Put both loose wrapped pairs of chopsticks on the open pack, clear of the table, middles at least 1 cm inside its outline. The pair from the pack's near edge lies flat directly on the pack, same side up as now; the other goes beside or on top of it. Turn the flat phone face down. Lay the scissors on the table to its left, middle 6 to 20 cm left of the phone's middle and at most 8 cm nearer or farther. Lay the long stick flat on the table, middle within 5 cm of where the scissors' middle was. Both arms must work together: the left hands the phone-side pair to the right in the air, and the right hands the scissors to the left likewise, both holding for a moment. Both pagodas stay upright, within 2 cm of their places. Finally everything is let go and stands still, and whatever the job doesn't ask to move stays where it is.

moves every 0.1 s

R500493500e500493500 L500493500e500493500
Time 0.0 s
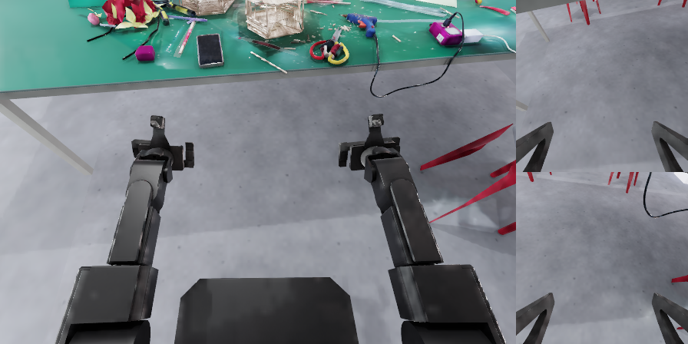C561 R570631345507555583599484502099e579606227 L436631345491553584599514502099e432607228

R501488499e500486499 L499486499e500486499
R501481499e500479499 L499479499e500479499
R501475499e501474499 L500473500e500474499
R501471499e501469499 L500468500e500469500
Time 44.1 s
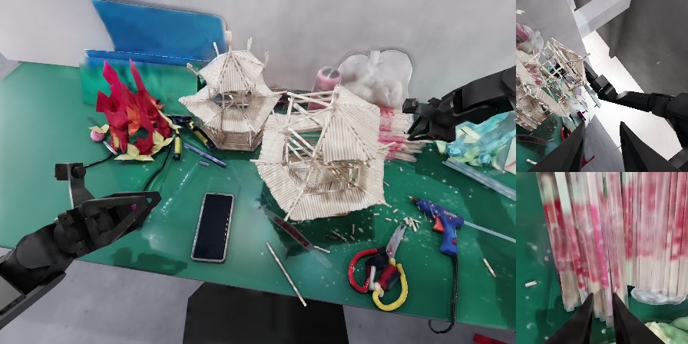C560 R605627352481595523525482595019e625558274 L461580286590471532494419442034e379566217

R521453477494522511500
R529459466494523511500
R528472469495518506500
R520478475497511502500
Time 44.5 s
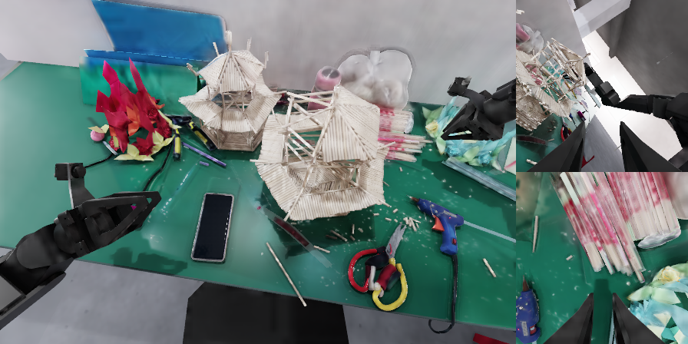C560 R614611341474595520557499582019e633558259 L461580286590471531494419442034e379566217

R505485491500505502500
R500493497
R499497500
R499497500
R500497500
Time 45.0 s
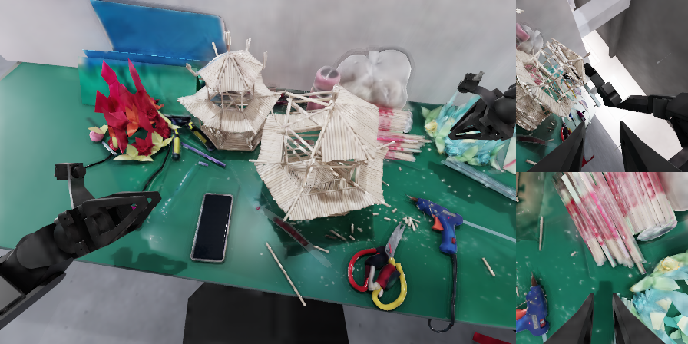C560 R614609339474594520559499581019e635556257 L461580286590471532494419442034e379566217

R500497500
R500497500
hold
hold
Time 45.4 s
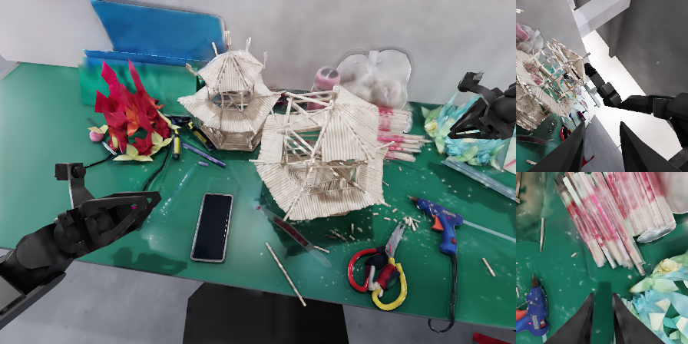C560 R614608339473594521558499581019e635556256 L461580286590471532494419442034e378566216

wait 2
B496502500
B492504500
B487506501
B484507501
B482508500
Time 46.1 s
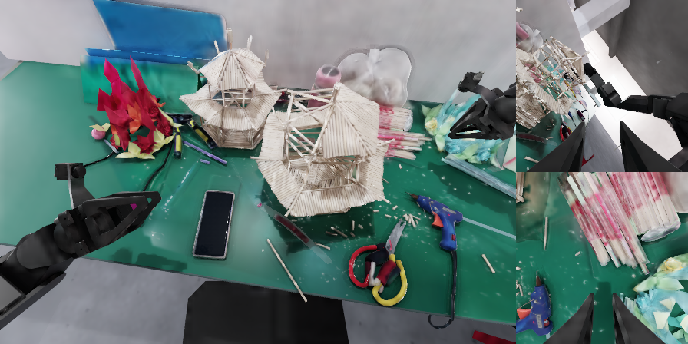C560 R614608339473594521558499581019e635556256 L461580286590471532494419442034e379566217

B481508500
B481509500
B481509500
B481509500
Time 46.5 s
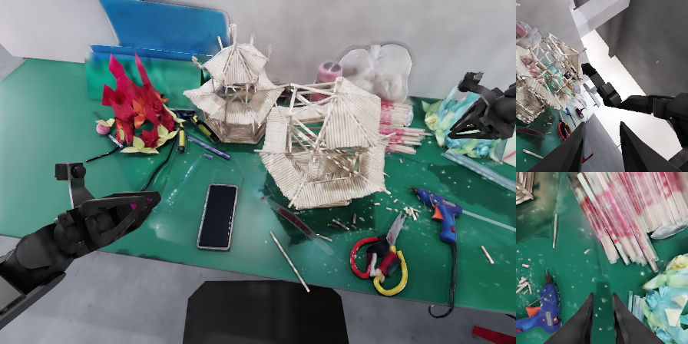C560 R613606337473594521559499581019e633554254 L459578284590471531494419442034e377563215

B482509500
B482508501
B482508500
B482508500
